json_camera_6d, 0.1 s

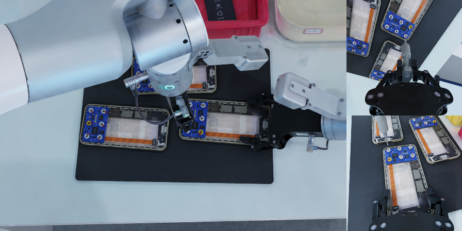R 141 11 870, -77 0 64, 23 -93 28, 63. L 9 -8 775, 8 32 95, 36 87 -32, 15. Camera 861, -8 -32 -94
{"right": {"position": [0.141, 0.011, 0.870], "rotation": [-0.594, -0.369, -0.715, 0.235, -0.929, 0.285], "gripper": 0.063}, "left": {"position": [0.009, -0.008, 0.775], "rotation": [0.928, -0.369, 0.041, 0.362, 0.874, -0.323], "gripper": 0.015}}

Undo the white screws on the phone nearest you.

{"right": {"position": [0.141, 0.008, 0.864], "rotation": [-0.596, -0.371, -0.712, 0.237, -0.929, 0.285], "gripper": 0.062}, "left": {"position": [0.005, -0.010, 0.772], "rotation": [0.967, -0.255, 0.000, 0.241, 0.914, -0.326], "gripper": 0.000}}
